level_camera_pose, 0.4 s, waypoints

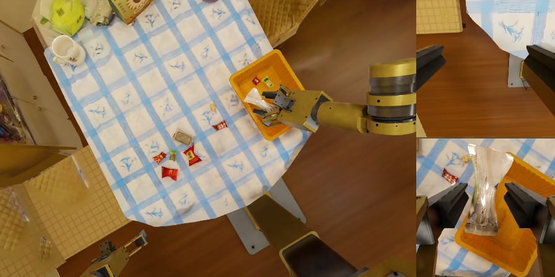R 162 706 139, -33 91 26, 47 -8 88, 46. L -250 771 -289, 2 100 2, 88 -3 47, 91. Camera 908, 0 100 5, 100 0 0
R540677285467591526547492588046 L437693178502600502588497547091

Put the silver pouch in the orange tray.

R547702295467592520535492593000 L437693178502600502588498547091
